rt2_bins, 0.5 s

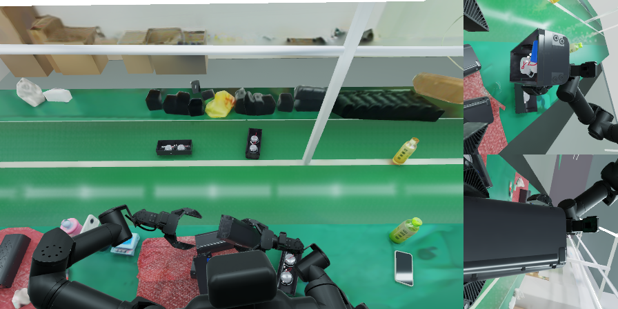R 344 -16 246, 25 97 3, 94 -25 21, 91. L 339 117 277, -14 -90 -41, -94 25 -22, 108. Camera -59 16 1244, 63 -4 -77, -7 -100 -1

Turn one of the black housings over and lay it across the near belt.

0 130 146 134 147 99 130 137 134 111 133 105 113 108 0
